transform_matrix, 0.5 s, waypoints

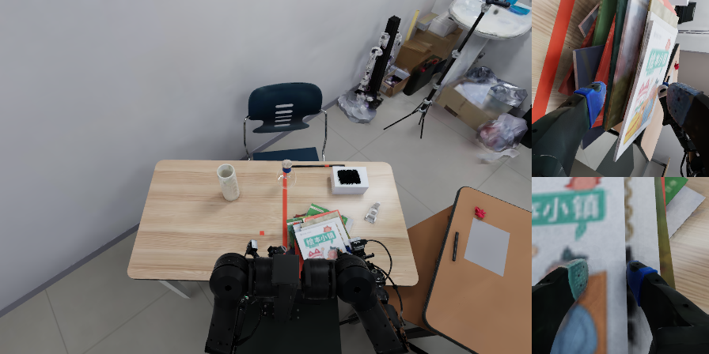R 197 -224 101, 73 31 -61, 30 -95 -12, 31. L 168 17 130, 60 -65 -47, 23 -42 88, 51. Camera -174 41 1218, 53 3 -85, 3 -100 -2
right matrix: 0.619 0.298 0.727 0.197 0.094 -0.947 0.309 -0.224 0.780 -0.123 -0.614 0.101; gripper: 0.031
left matrix: 0.765 0.234 0.600 0.168 0.636 -0.420 -0.647 0.017 0.101 0.877 -0.471 0.130; gripper: 0.051

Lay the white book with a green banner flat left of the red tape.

right matrix: 0.624 0.307 0.719 0.193 0.095 -0.943 0.320 -0.213 0.776 -0.132 -0.617 0.100; gripper: 0.030
left matrix: 0.762 0.229 0.606 0.174 0.640 -0.413 -0.648 -0.013 0.102 0.882 -0.461 0.133; gripper: 0.050
